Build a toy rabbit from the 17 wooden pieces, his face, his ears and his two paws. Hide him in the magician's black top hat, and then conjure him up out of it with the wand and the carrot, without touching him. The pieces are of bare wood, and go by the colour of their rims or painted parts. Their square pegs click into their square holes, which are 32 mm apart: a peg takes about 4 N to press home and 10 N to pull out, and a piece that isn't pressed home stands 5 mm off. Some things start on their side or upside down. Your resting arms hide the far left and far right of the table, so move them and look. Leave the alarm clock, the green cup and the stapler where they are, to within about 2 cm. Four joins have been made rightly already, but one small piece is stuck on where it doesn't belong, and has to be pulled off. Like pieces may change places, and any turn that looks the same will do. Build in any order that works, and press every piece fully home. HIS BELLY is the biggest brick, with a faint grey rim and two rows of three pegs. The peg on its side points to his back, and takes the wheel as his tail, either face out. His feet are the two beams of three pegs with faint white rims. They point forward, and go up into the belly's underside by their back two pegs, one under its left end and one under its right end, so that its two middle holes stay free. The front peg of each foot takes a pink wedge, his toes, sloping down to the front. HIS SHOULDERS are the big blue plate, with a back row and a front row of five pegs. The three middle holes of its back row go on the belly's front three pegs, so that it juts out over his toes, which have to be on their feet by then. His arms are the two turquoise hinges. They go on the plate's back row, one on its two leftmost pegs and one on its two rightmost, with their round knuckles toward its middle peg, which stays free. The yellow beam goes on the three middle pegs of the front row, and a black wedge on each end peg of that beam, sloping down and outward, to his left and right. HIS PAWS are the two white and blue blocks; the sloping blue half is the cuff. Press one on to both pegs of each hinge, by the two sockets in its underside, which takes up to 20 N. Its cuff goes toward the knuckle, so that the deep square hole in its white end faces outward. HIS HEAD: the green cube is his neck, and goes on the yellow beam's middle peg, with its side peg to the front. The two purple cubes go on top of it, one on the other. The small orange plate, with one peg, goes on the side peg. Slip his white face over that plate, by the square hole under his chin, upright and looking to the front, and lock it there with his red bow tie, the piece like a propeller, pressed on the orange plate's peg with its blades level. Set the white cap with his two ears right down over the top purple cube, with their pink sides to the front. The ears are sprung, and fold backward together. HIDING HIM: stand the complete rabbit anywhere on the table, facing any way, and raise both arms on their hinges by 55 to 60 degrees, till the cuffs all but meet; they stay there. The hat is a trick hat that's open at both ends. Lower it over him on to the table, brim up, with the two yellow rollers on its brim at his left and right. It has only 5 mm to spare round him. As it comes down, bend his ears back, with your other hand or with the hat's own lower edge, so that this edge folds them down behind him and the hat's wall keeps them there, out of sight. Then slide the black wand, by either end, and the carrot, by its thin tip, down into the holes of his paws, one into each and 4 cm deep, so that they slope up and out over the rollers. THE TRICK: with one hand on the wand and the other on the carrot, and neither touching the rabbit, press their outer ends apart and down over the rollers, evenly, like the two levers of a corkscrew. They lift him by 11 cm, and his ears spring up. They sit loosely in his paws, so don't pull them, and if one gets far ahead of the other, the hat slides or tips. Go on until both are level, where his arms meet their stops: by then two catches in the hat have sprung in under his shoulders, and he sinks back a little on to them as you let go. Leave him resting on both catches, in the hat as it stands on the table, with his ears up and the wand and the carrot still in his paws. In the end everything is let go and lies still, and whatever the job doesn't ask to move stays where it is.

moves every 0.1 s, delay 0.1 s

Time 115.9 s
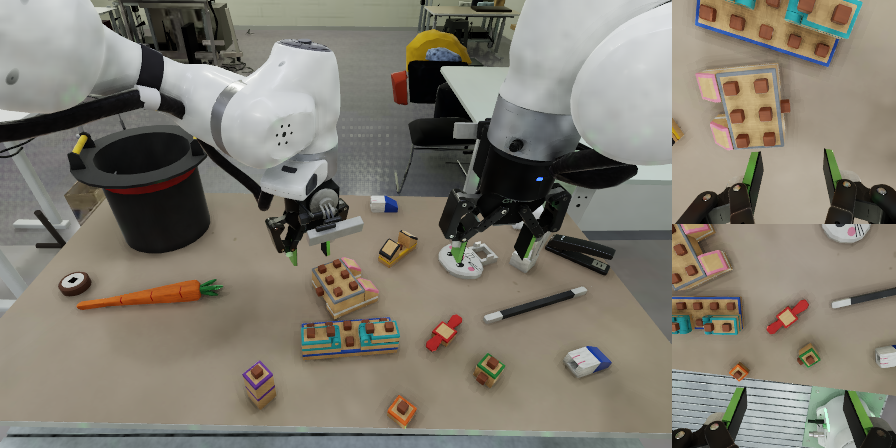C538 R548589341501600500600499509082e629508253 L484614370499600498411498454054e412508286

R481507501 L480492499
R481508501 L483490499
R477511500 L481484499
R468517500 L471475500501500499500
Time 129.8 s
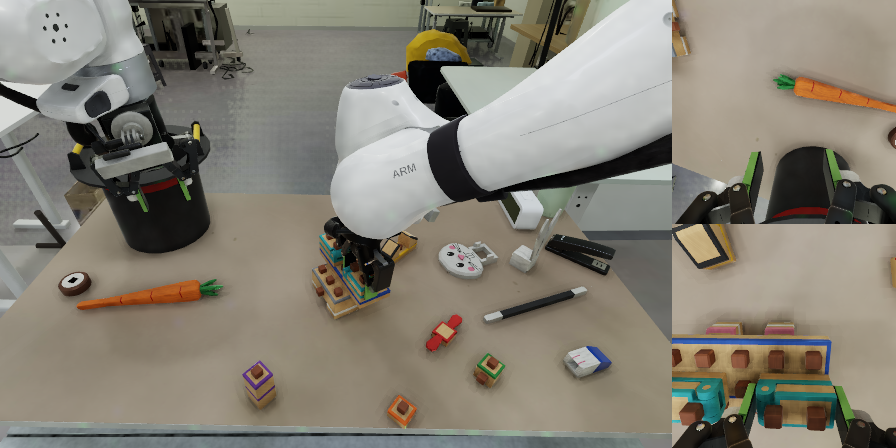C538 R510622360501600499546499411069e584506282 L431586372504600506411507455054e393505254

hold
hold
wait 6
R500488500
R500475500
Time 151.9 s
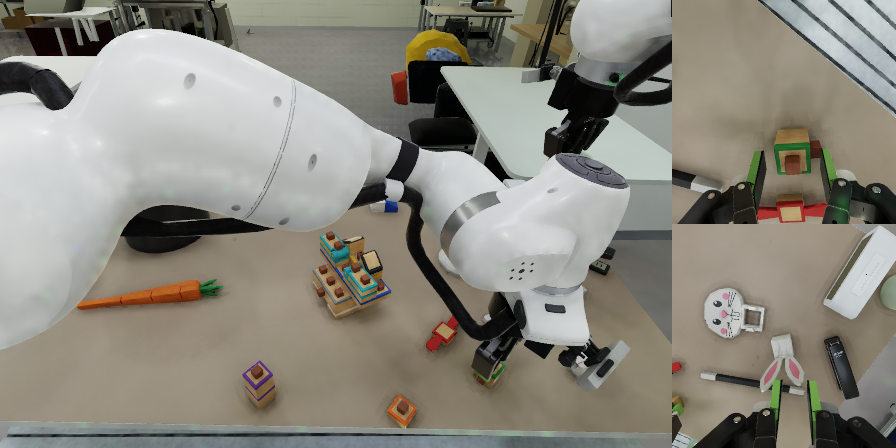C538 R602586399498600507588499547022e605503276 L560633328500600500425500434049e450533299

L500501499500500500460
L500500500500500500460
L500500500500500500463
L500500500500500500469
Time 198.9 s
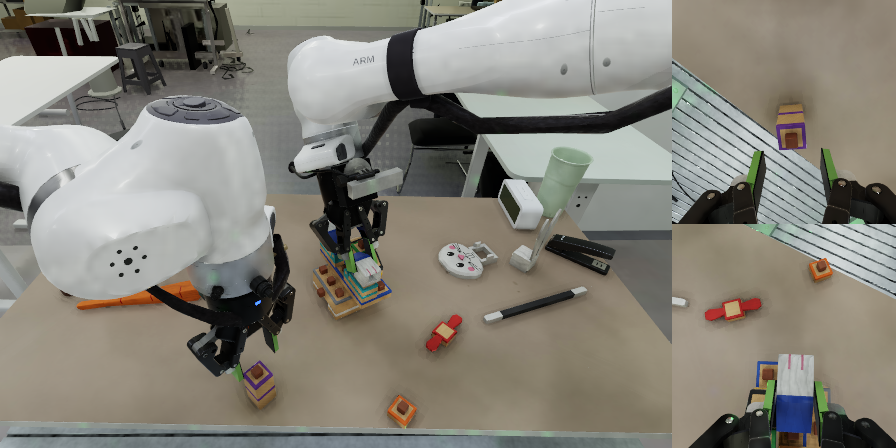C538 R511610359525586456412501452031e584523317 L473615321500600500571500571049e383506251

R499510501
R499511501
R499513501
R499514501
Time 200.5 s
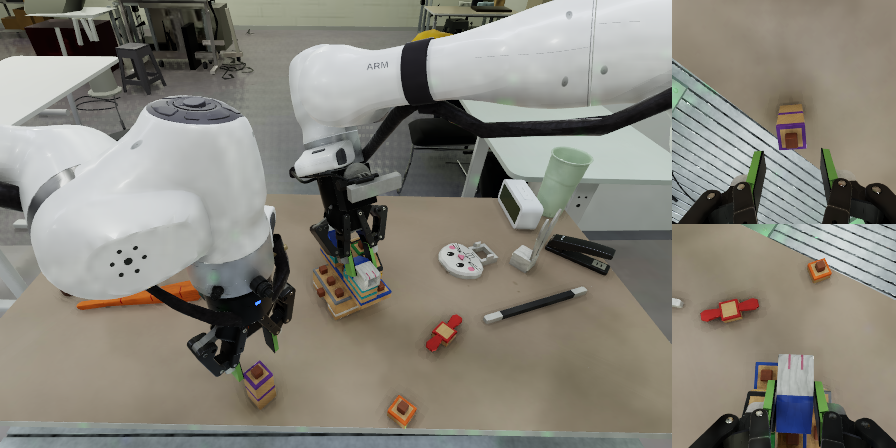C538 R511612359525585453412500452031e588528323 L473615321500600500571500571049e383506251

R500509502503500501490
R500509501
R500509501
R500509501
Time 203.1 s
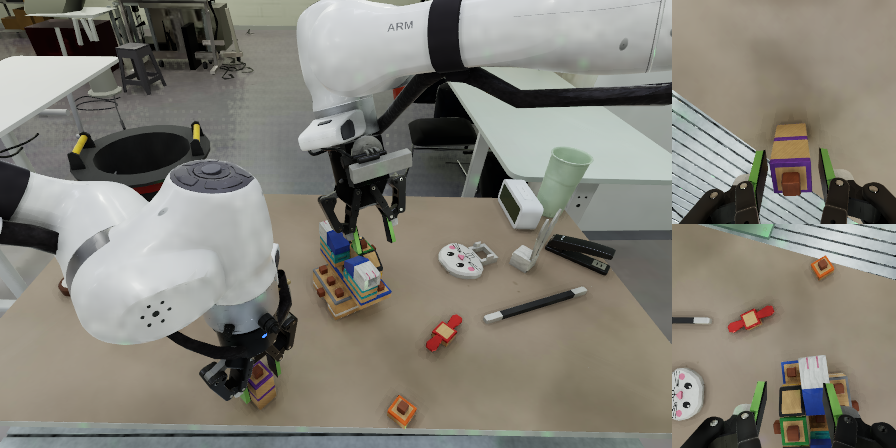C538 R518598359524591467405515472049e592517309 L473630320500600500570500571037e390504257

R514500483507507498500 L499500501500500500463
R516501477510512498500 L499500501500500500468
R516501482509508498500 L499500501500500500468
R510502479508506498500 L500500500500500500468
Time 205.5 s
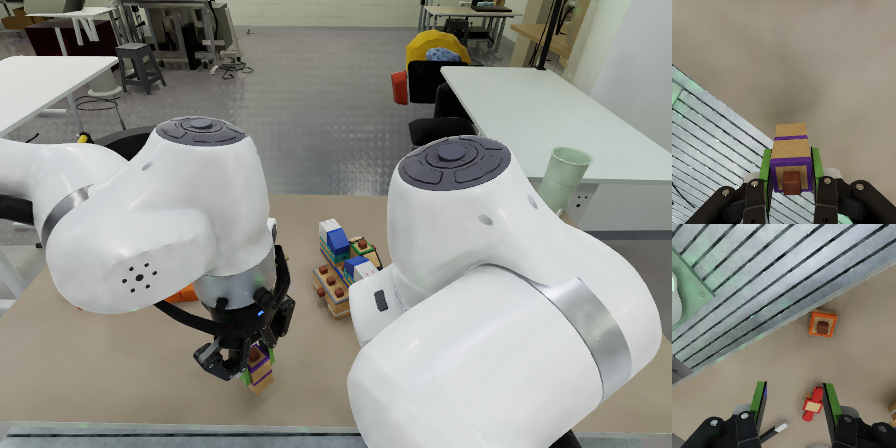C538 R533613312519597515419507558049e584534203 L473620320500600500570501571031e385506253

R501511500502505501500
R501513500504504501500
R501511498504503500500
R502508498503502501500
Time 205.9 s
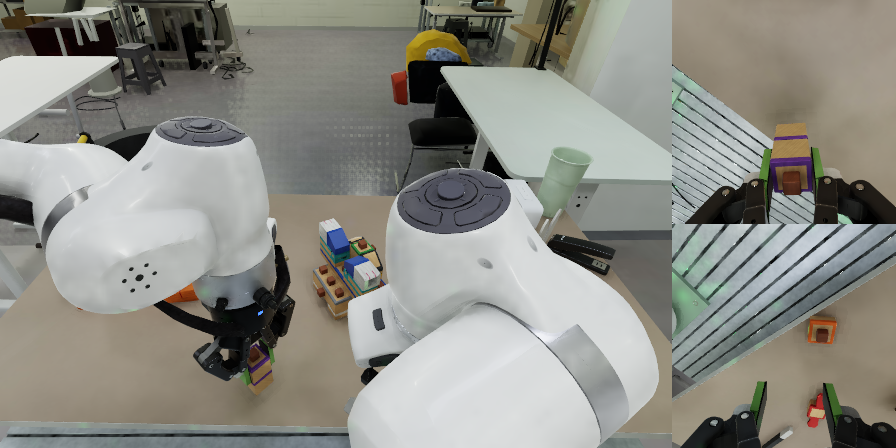C538 R532617311518597517422503562049e585536200 L473620320500600500570500571031e385506253

R501508499502503501500
R501508500502503501500
R501509499502503500500
R501506500
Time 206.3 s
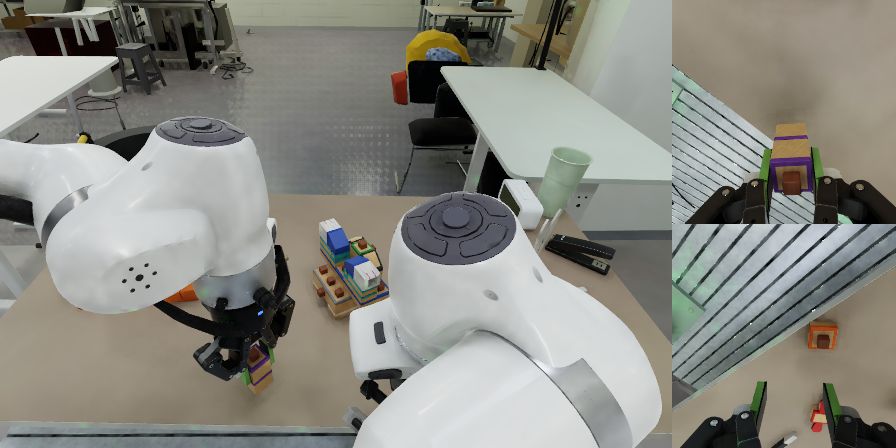C538 R532619310517597518424501565049e586538199 L472620320500600500570500571031e385506253

R502503501
R502501501
R502501501
hold
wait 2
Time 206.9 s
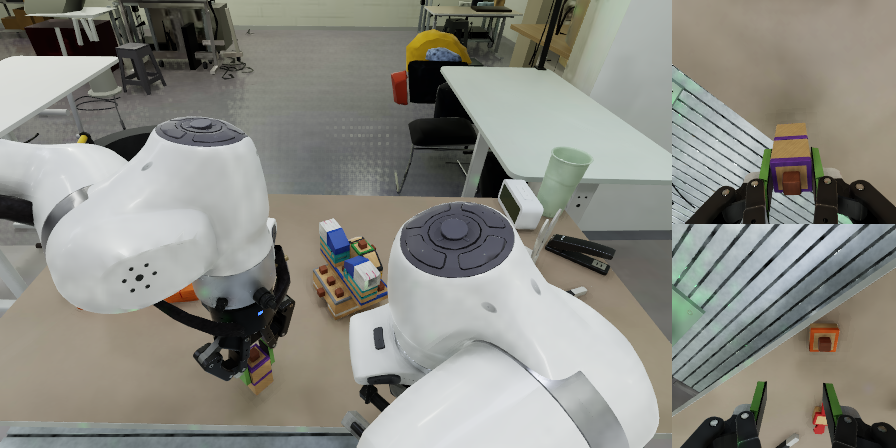C538 R533621310517597519425501566049e586538199 L472620320500600500570500571031e385506253

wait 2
R488502499 L504488506500502500490
R475504498 L509476512500503500490
R474511500 L511467517500503500490
R482516504 L511469517500504501490
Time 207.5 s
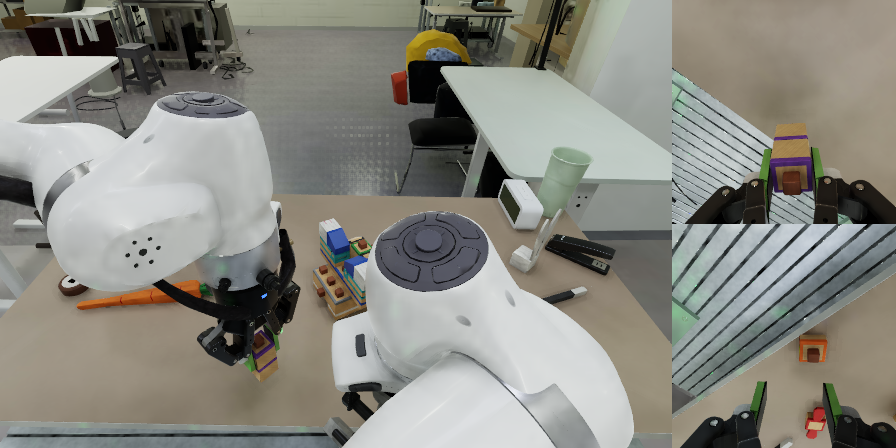C538 R525622309517597519425501566049e583538200 L476611324501600500572499569031e386505253

R487518504 L510473516500504501490
R490510501 L513475519500503501490
R496502500 L515477522500503501490
L516479524499504501490
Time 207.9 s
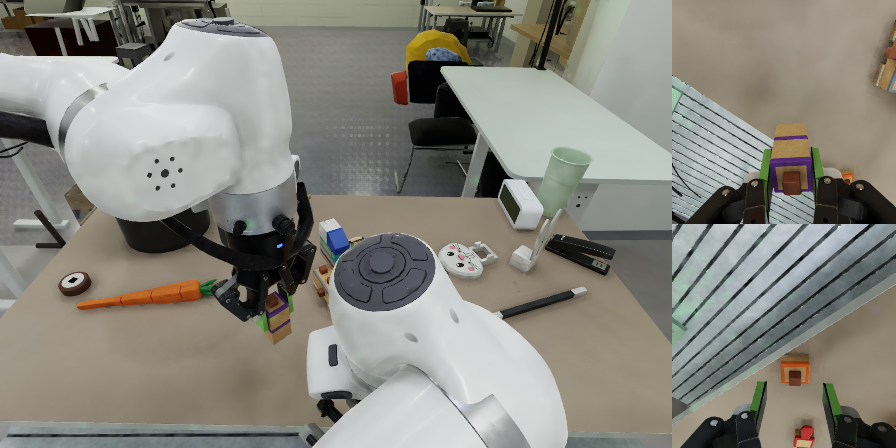C538 R522627311518597519425500566049e578536202 L481600332501600501576499565031e389505257

L510487515
L511488516500502501490
L515488520501503501490
L520483528500504501490
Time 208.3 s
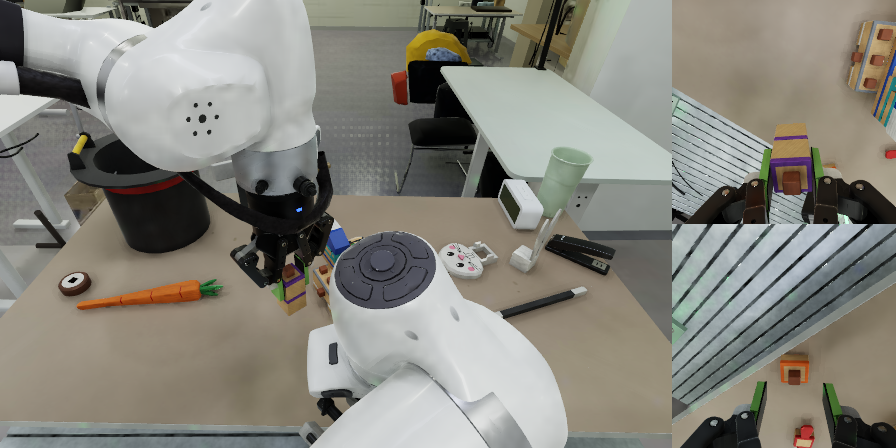C538 R522627311517597519425501566049e578536203 L487594339501600501579498561031e395504262

L512490518
L511491518500502501490
L515490521501503500490
L521488529500504501490
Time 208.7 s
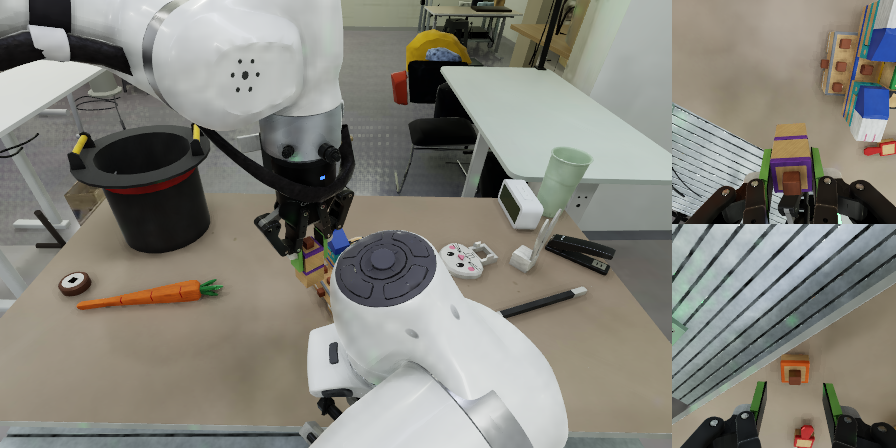C538 R522627311517597519425501566049e578536203 L493590348502600501581498558031e401504269

L513494519499502501490
L513495518500502501490
L516493522500503500490
L522492531500504501490
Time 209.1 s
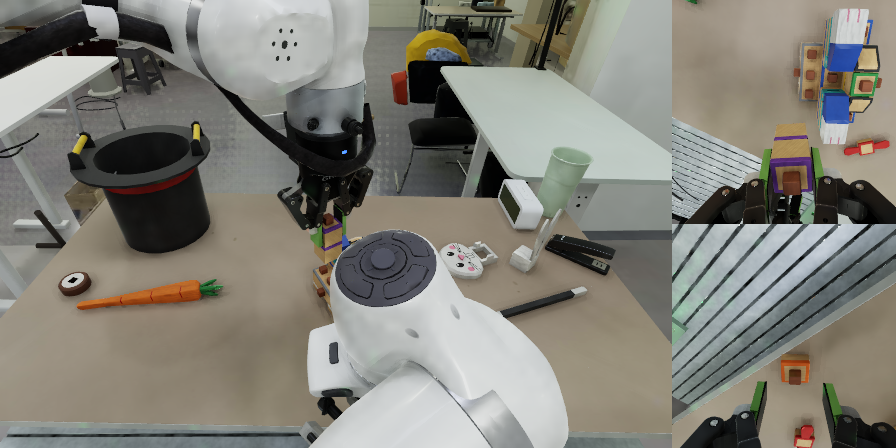C538 R522627311517597519425501566049e578536203 L500587357502600501584498554031e408505276

L514497521
L513501517500502501490
L515504520500503500490
L520507528500503500490
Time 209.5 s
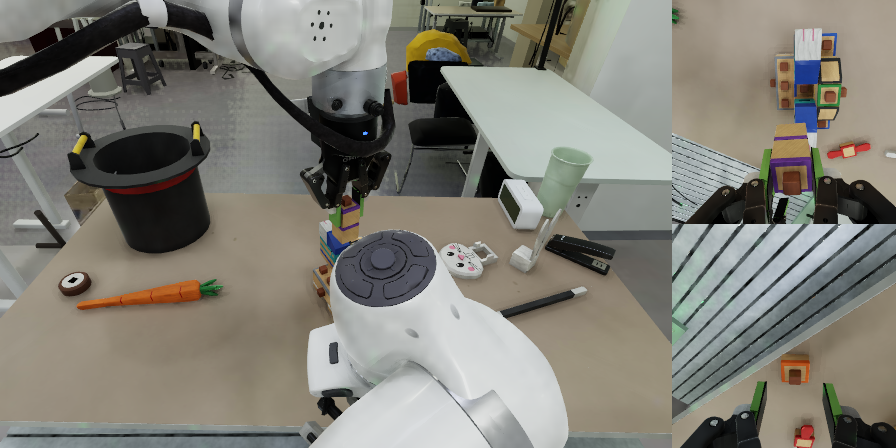C538 R522627311518597519425501566049e578536203 L506587366502600500586499550031e416508284

L514507521500502501490
L507508509500502501490
L503510504
L505515506500501501490
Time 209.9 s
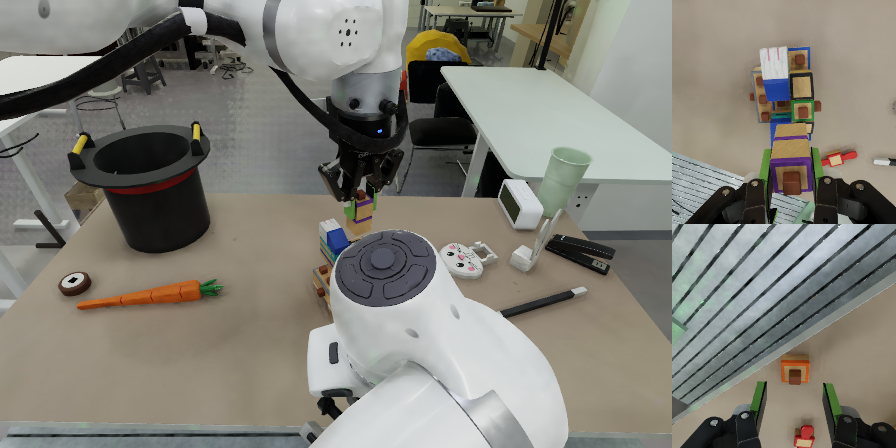C538 R522627311518597519425501566049e578536203 L511591372501600500588499548031e421511290

L505513507
L503508505501501500490
L502505503
L502507503
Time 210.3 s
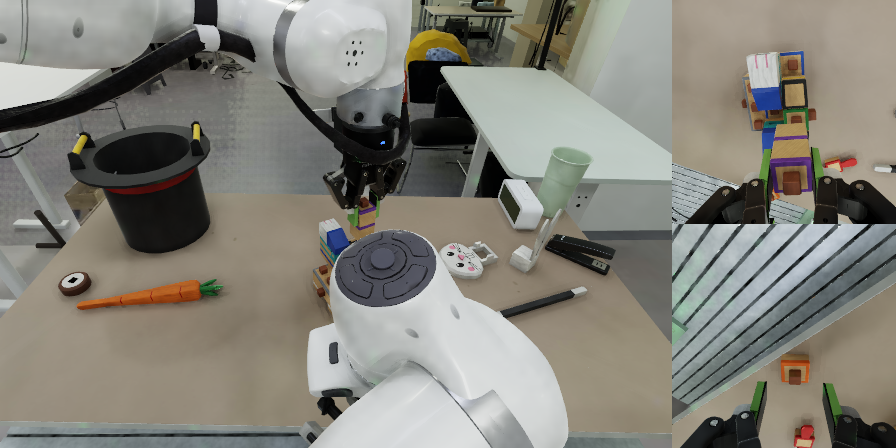C538 R522627311518597519425501566049e578536203 L512595374501600500588499547031e423513292

L502507503
L503507504500501501490
L502505504
L501503503
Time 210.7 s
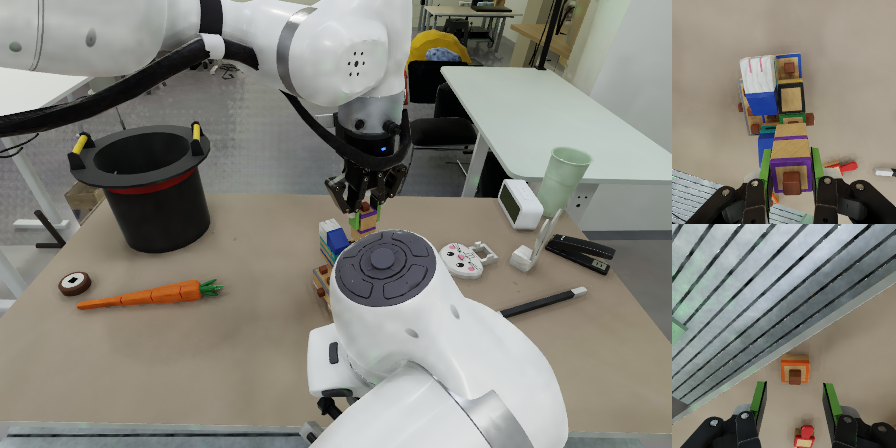C538 R522627311518597519425501566049e578536203 L513598375501600500589499546031e424513293

hold
hold
hold
R501509502 L500501500
R503518504501499500500 L501502499
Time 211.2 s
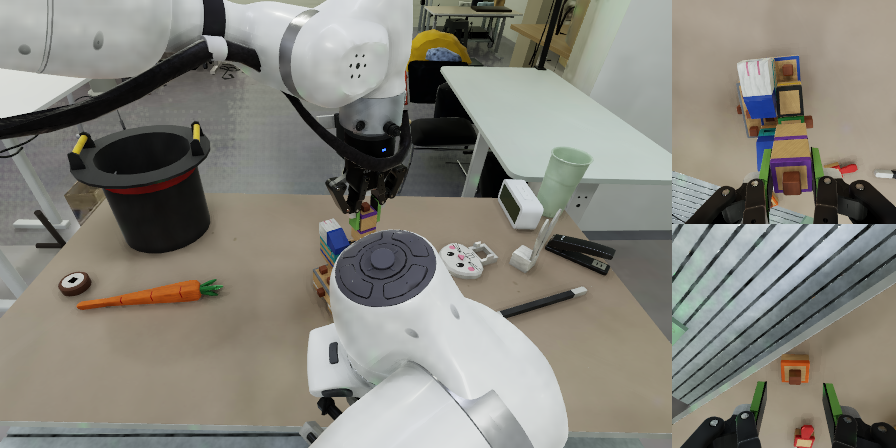C538 R522628310518597519425501566049e578536203 L513598375501600500589499546031e424514293

R503521506 L501503499
R502518505 L501503500
R500512503 L500503501
R501511503 L500503501
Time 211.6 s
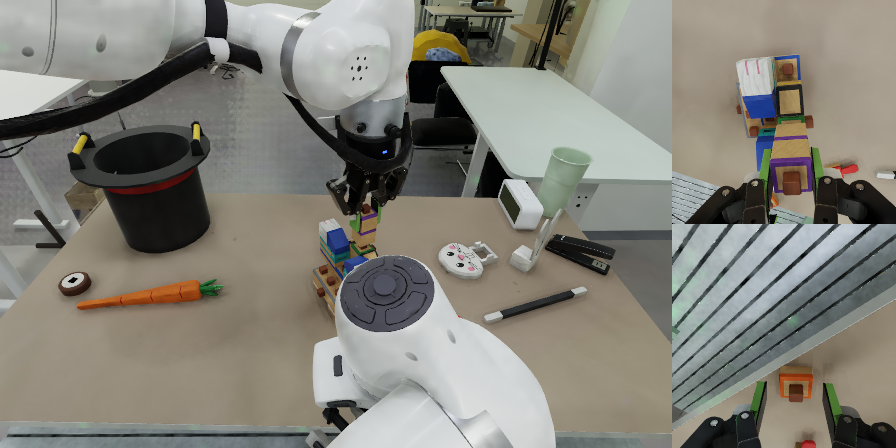C538 R523635312518596520424501565049e576536204 L513599375500600500589500546031e425514293

R501508502 L500503500
R500506501e499497503 L500503500
R500503501500499501460e499497503 L500503500
R500501502500500500460 L500503501
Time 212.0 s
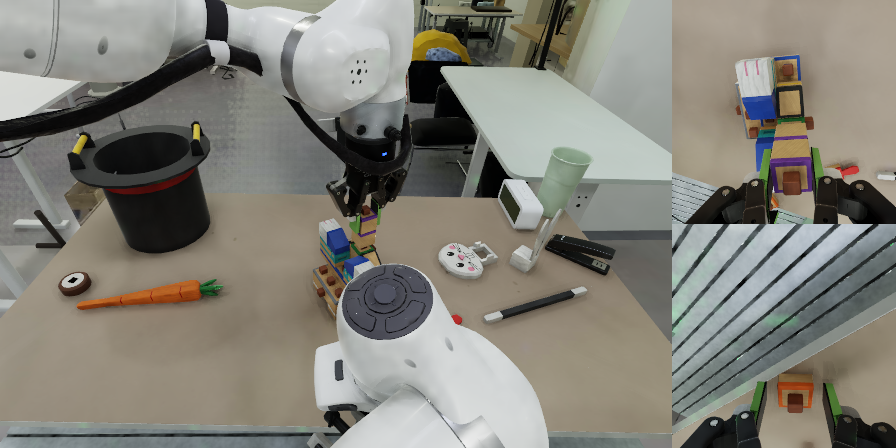C538 R524637312517597520424500565047e575535205 L513600375500600500589500546031e425514294

R501500502500500500460 L500503501
R500500501500500500463 L500503501
R501501500500500500469 L500503500
R500500500500500500469 L500502500
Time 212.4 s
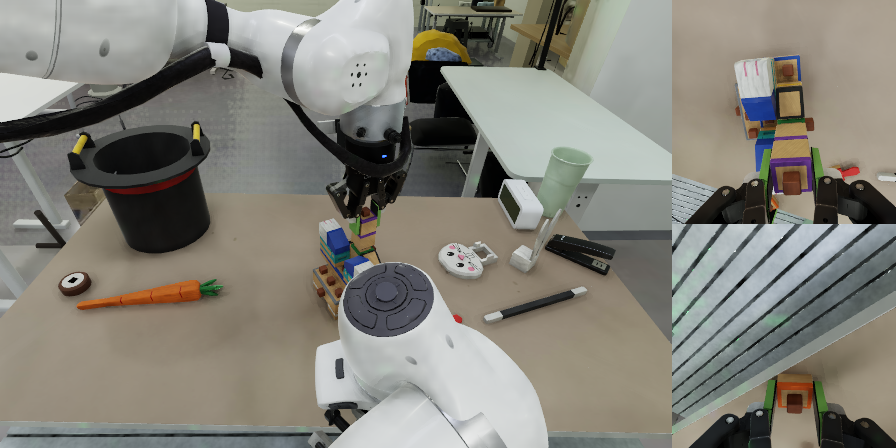C538 R524637313517597520424500565031e575534205 L513600375500600500589500546031e425514294

R500496500500500500469 L500504500
R500493500 L500506500
R500486500 L499508500
R501483500 L499508499
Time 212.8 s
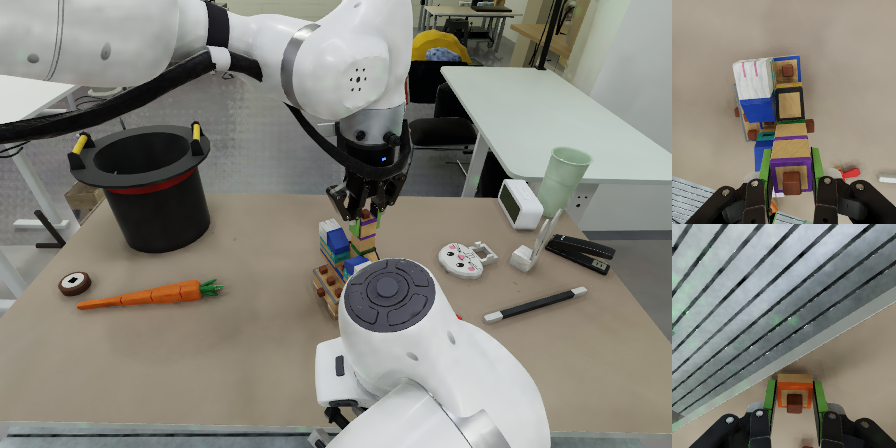C538 R524634313517597520424500565031e576535205 L513602375501600500589499546031e425514294

R501486500 L499507499
R500490499 L499506499
R500491500 L499506499
R500490500 L498507499499500501490
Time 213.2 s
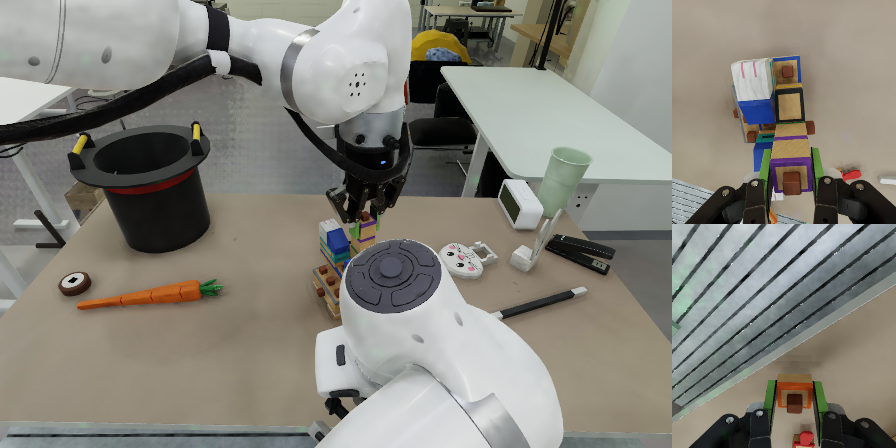C538 R524630313517597520424500565031e577535204 L513602375501600500589499546031e425514294

R501491500 L498507499
R501492500 L498508499
R500494500 L498508499
R500497500 L498510498
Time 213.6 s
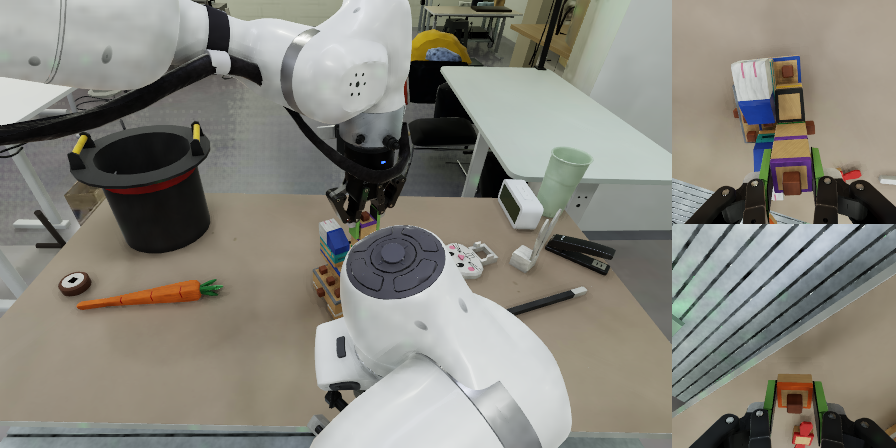C538 R524627313517597519424500565031e578535203 L513602375501600500589499546031e425514294

L497513498498500502490
L497513498
L497512498
L497512497
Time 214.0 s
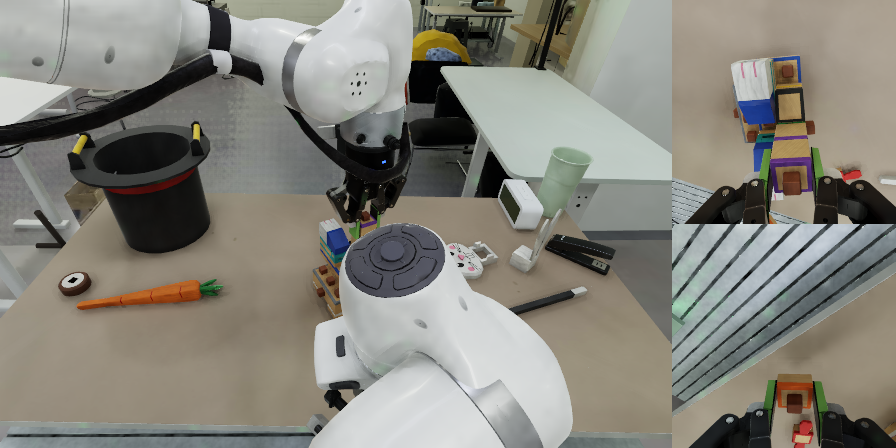C538 R524627313517597520424500565031e579535203 L513602375500600500589500546031e425514294

L497512497
L497512497
L497512498
L497512498
L497512498
L497512498
L497512498
L497512498
L497512498
L497512498
R512495503498501505490 L499506499499500501490
R525491507495502510490 L500500500500500500490
R534489508493502513490 L501500500500500500514
R532490508494502512490 L501500500500500500509
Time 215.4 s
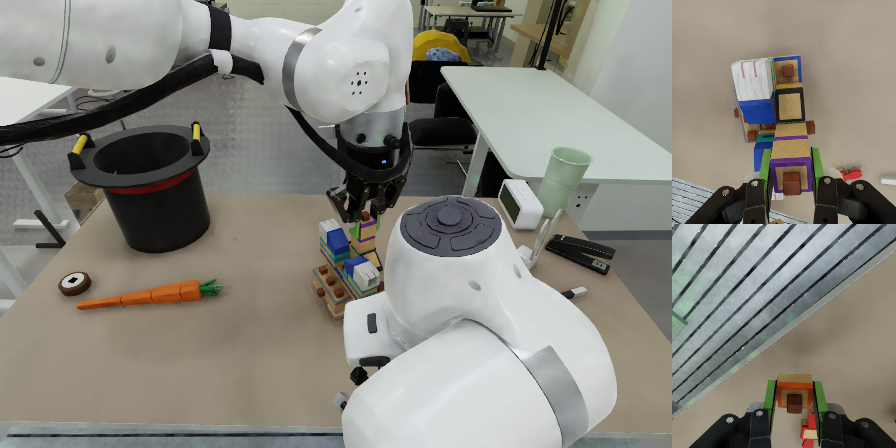C538 R533623315507599513427496568031e583533203 L513602375500600500589500546031e425514294

R526490507495501510490 L500500500500500500509
R527491508494501511490 L500500500500500500509
R529490509494502512490 L500500500
R529490510494502511490 L500501500
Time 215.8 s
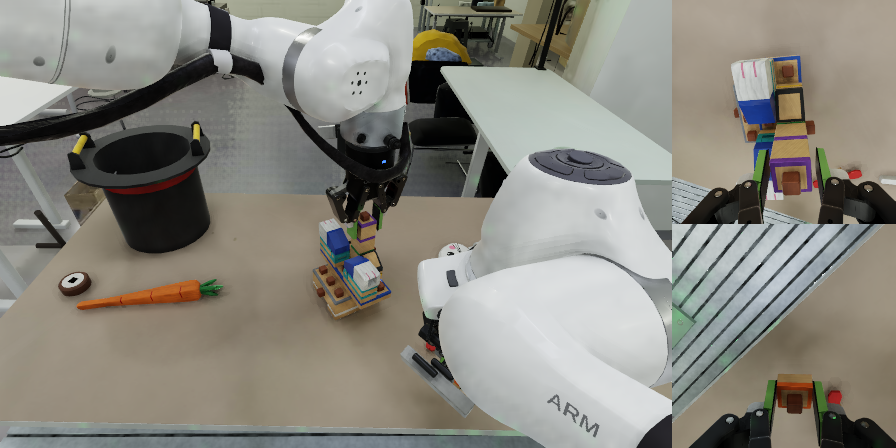C538 R544619319491599505430490571031e588531204 L513602375500600500589500546041e425514294

R527490513494502510490e499486513 L500491500
R526489518493502511490e494479522 L500482501
R525490519493502511490 L500477500
R521491524493502510490 L500477499500500497460
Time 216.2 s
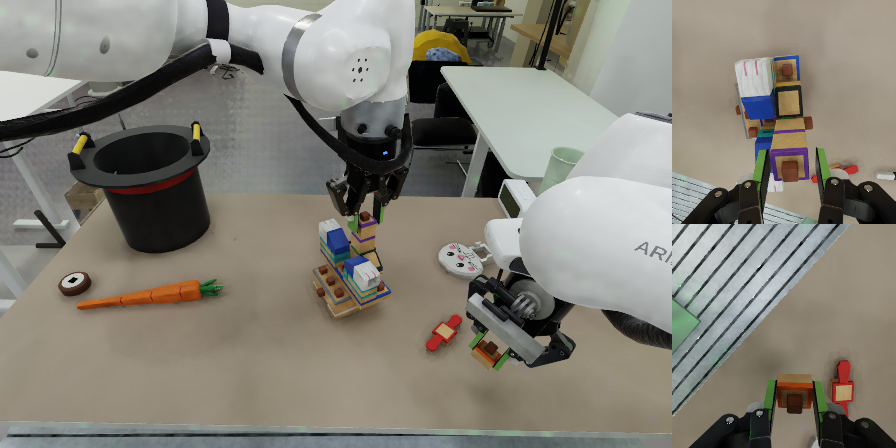C538 R556615325475597496435486575031e587524212 L513596375500600500589500546041e424513293

R516491527493501510490 L500478500500499493460
R515492528492501511490 L499478499499499492462
R512493531492502510490 L500480498499500490472
R506493532493502510490 L505482496500500488481
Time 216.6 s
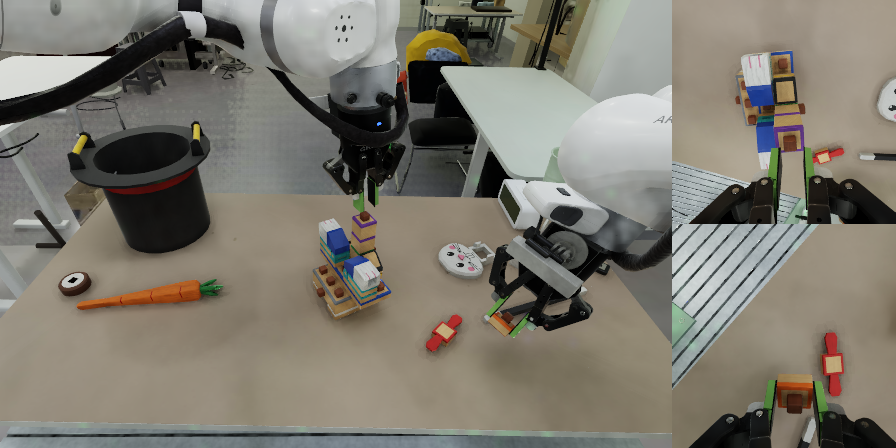C538 R562612337460591487440485578031e586512232 L514587375511599499588491547009e420511290

R503494532493501509490 L504483496500499488490
R502496533492501510490 L501499496500499490500
R498496534492501510490 L503516498500499491500
R495497534492502510490 L503524499500499491500
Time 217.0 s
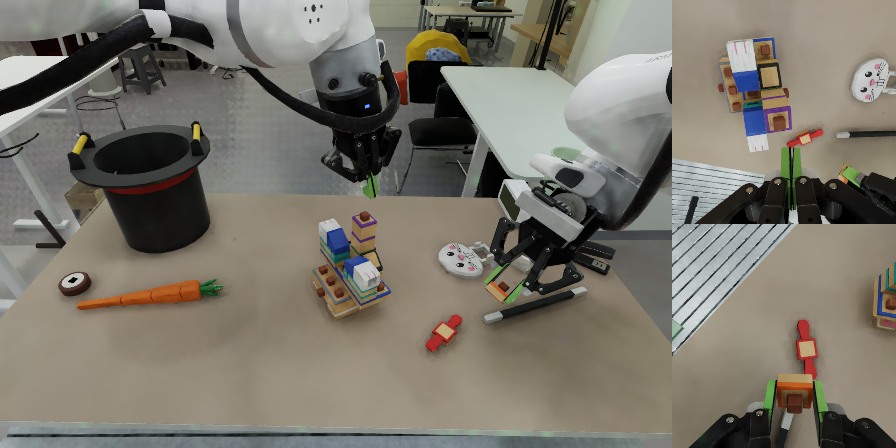C538 R563610350448582479444485582031e591504255 L515585374526597500585477548000e415509286

R491498532492502510490 L501511499500500495500
R485499532492501510490
R483499531492501510490 L500497499
R480502528492501510490
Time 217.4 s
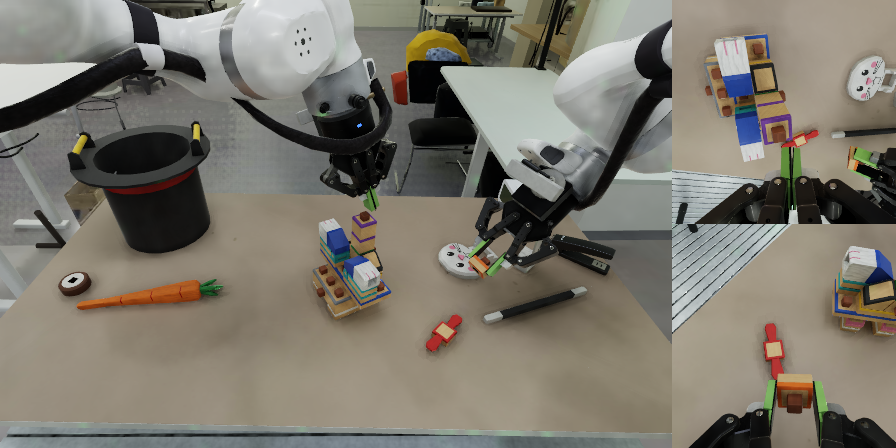C538 R558609363436571471448487584031e598504277 L515588374530595499584474548000e414508285

R476503524491502510490
R473503522492502509490
R470504519492501509490
R469505516491501510490
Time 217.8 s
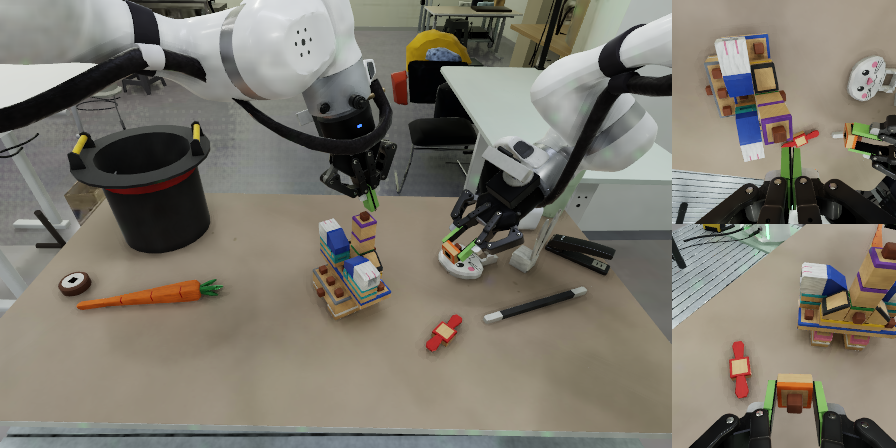C538 R548611372426557465451491587031e603508294 L515588374530595499584474548000e414508285

R469506515491501510490
R469507516492501510490
R469504514492500509490
R470504512492500508490
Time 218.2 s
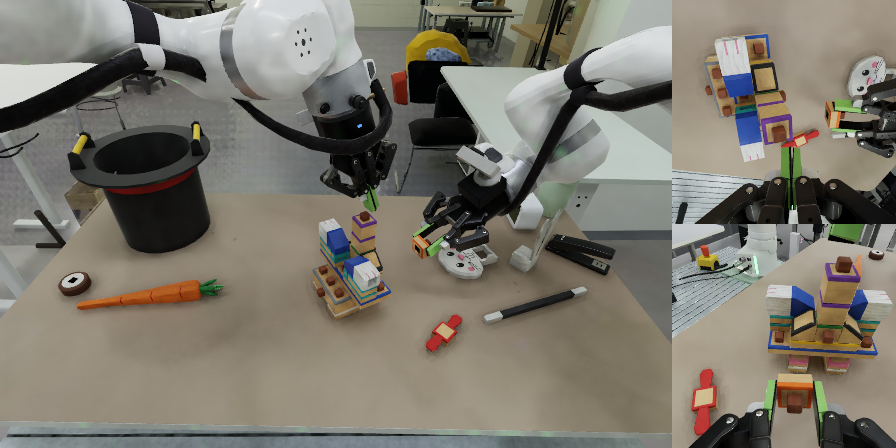C538 R536613378419541459453496588031e605515308 L515588374530595500584474548000e414508285

R481503509495501505490
R485501504497501504490e495507510
R485499500497500503490
R482501499497500503490
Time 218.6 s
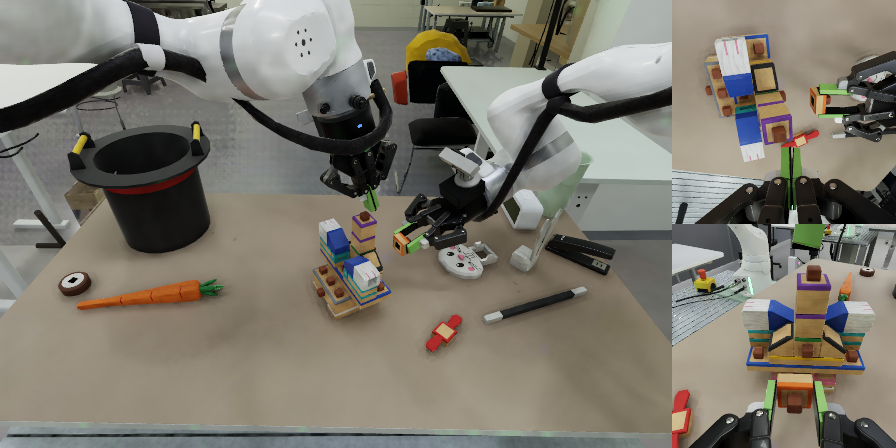C538 R528614379417533456453499588031e605520315 L515588374530595500584474548000e414508285

R487503501497501503490
R491502501498501503490
R491501500
R490500500499500502490
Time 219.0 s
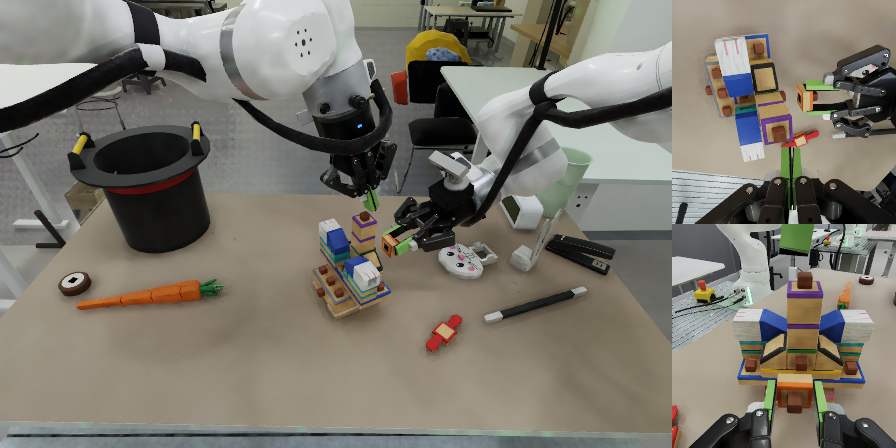C538 R525615379416530455453500588031e604521317 L515588374530595500584474548000e414508285

R491501501498501502490
R491501501498501502490
R493501501
R495500501
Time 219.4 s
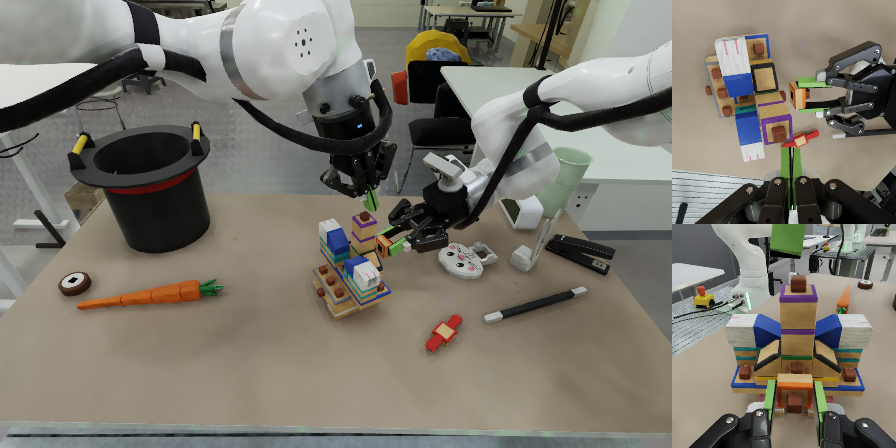C538 R522615379415527455453501588031e603522318 L515588374530595500584474548000e414508285

R497500501
hold
hold
hold
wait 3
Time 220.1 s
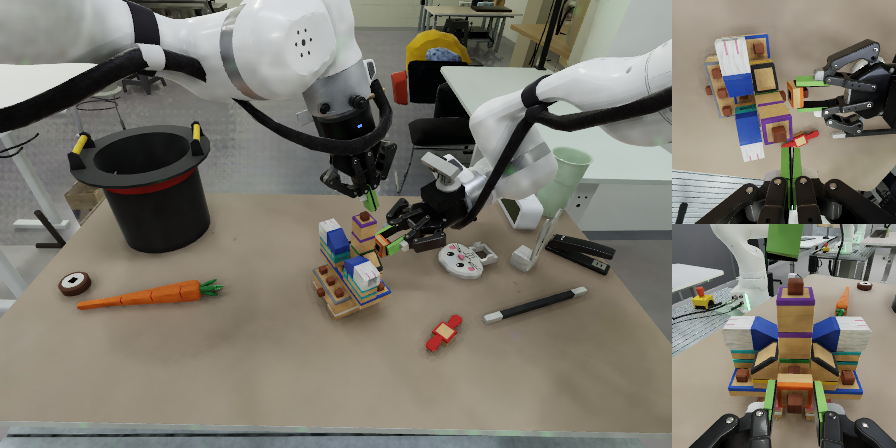C538 R521615379415527455454501589031e603523318 L515588374530595500584474548000e414508286

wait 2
L500503500
L500506500
L500508500
L501507500
R499500499 L500507499
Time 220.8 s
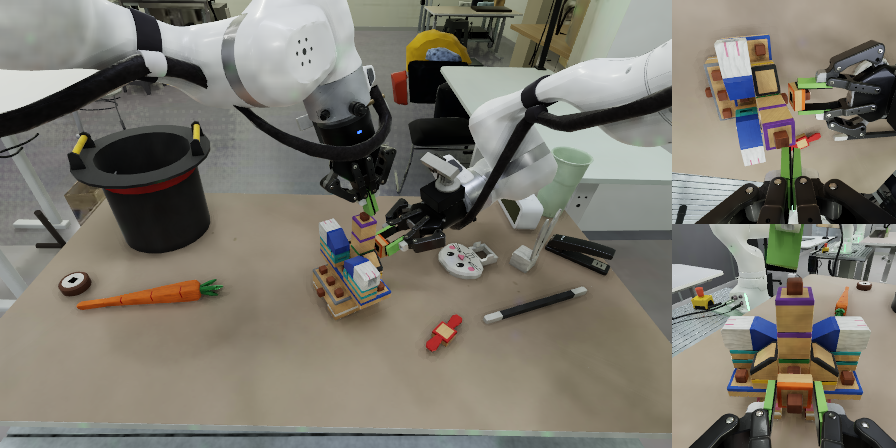C538 R521615379415527455454501589031e603523318 L515591374530595500584474548000e415508286

R498500499 L499507498499500500500
R498500499 L498507498498500501500
L498510497
R499500499 L497513497
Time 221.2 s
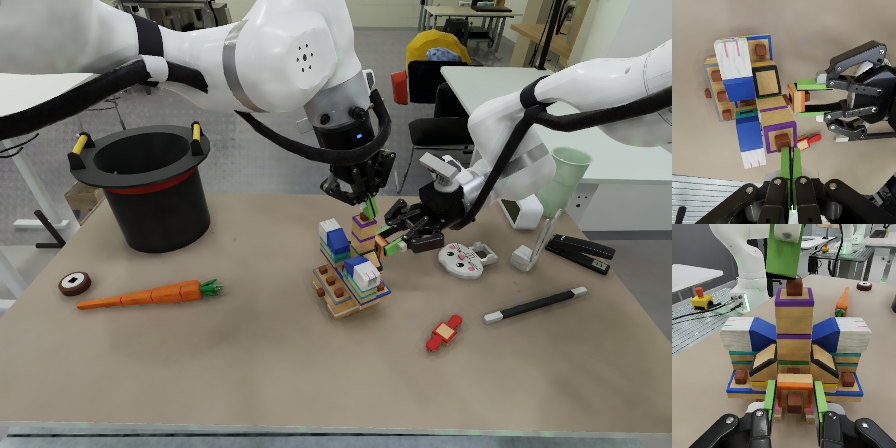C538 R520615379415527455454501589031e603523318 L515591373530595499584474548000e415508286

L497513497
L497513497
R498500499 L497513497
R498500499 L497513496
R498500499 L497513496
R498500499 L497513497
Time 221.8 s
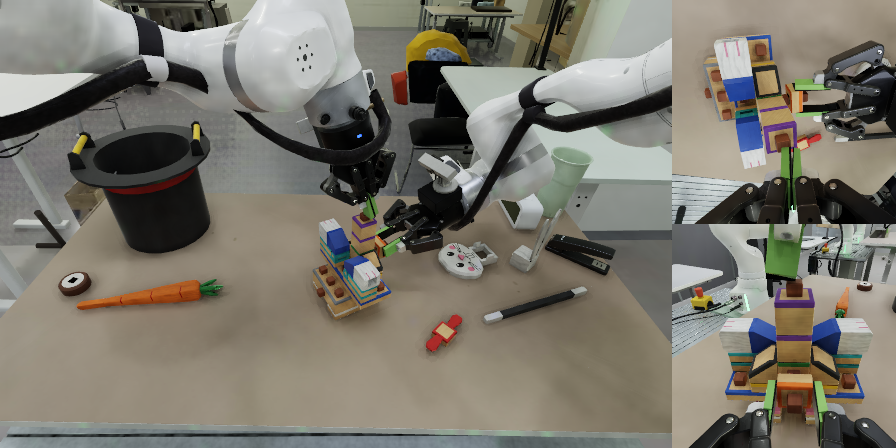C538 R520615379415527455454501589031e603522318 L515591373530595500583474549000e415508286

R498499498 L497513497
R497500498 L497513497
R496500498 L497513497
R497501499 L497513497
